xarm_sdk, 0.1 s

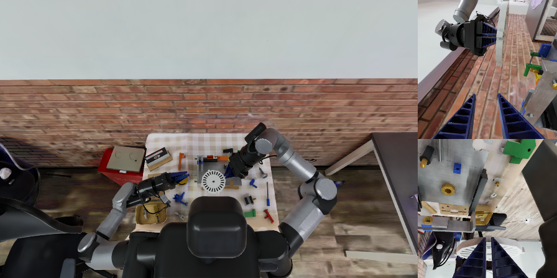R 313 -88 322, -25 48 -84, -93 -36 7, 9. L 324 100 320, 23 -95 21, -7 -23 -97, 31. Camera 25 -4 1296, 45 0 -89, -1 -100 0
right.set_servo_cartesian([313.3, -87.9, 322.4, 175.1, 32.2, -71.7])
right.set_gripper_position(73)
left.set_servo_cartesian([324.3, 100.3, 320.1, -77.8, -7.1, -167.9])
left.set_gripper_position(254)

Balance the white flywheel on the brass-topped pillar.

right.set_servo_cartesian([313.4, -88.0, 322.4, 175.1, 32.1, -71.6])
right.set_gripper_position(0)
left.set_servo_cartesian([319.7, 91.7, 319.3, -80.6, -5.6, -172.1])
left.set_gripper_position(247)
